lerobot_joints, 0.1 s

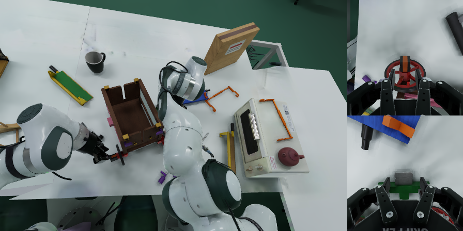R joints -111 -57 108 -95 65 95 35, 582 -138 30, -18 19 -96, -76 -65 2, 64. L joints -7 -23 -22 -155 -47 129 -110, 327 143 100, -9 -43 -90, 88 39 -27, 39. Camera 150 11 868, 43 -18 -89, -2 -98 19
{"right_j1.pos": -110.5, "right_j2.pos": -56.6, "right_j3.pos": 108.4, "right_j4.pos": -95.0, "right_j5.pos": 64.5, "right_j6.pos": 94.5, "right_j7.pos": 34.8, "right_grip.pos": 73, "left_j1.pos": -7.2, "left_j2.pos": -22.8, "left_j3.pos": -22.4, "left_j4.pos": -154.6, "left_j5.pos": -47.1, "left_j6.pos": 129.1, "left_j7.pos": -109.7, "left_grip.pos": 44}

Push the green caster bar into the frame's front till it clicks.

{"right_j1.pos": -110.3, "right_j2.pos": -57.5, "right_j3.pos": 109.5, "right_j4.pos": -96.1, "right_j5.pos": 66.1, "right_j6.pos": 96.4, "right_j7.pos": 34.2, "right_grip.pos": 74, "left_j1.pos": -7.2, "left_j2.pos": -22.8, "left_j3.pos": -22.4, "left_j4.pos": -154.6, "left_j5.pos": -47.1, "left_j6.pos": 129.1, "left_j7.pos": -109.7, "left_grip.pos": 44}
